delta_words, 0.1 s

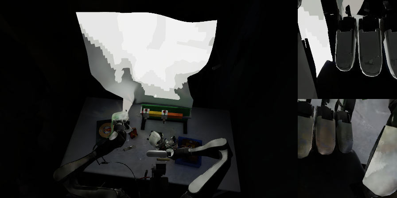R 62 1244 477, 0 100 0, 76 0 -65, 55, tips 43 111 71, 46 31 79, 26 76 7, 41 75 -8, 54 72 -21. L -134 1005 481, 71 67 22, -30 0 95, 26, tips 47 -96 66, 45 -44 70, 25 -71 7, 30 -78 -18, 50 -69 -22. Camera 1288, -1 83 56, 100 2 0

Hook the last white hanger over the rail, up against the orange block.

R down 8 tipaway 0 close 2i500500500 L left 2 down 1 tipaway 0 open 6t500500500i500499500r500500500
